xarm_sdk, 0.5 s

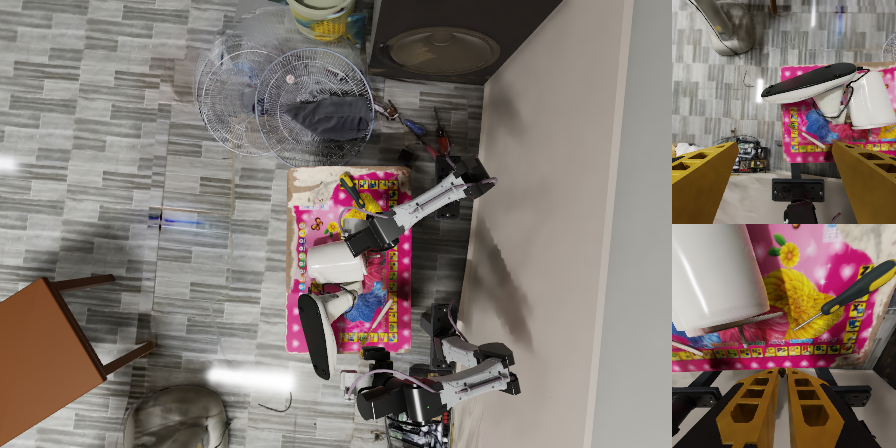R 242 -86 149, 1 0 -100, -2 -100 0, 6. L 273 287 310, 45 1 -90, 1 -100 -1, 94. Camera 357 -47 1529, 0 -4 -100, -100 -4 0
right.set_servo_cartesian([242.1, -85.9, 148.7, -179.9, -0.8, -1.0])
right.set_gripper_position(56)
left.set_servo_cartesian([273.4, 286.7, 309.7, -179.3, -26.4, 0.0])
left.set_gripper_position(846)

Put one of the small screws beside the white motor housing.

right.set_servo_cartesian([191.7, -43.6, 141.1, -180.2, -0.3, 25.6])
right.set_gripper_position(22)
left.set_servo_cartesian([273.4, 286.7, 309.6, -179.2, -26.5, 0.0])
left.set_gripper_position(847)
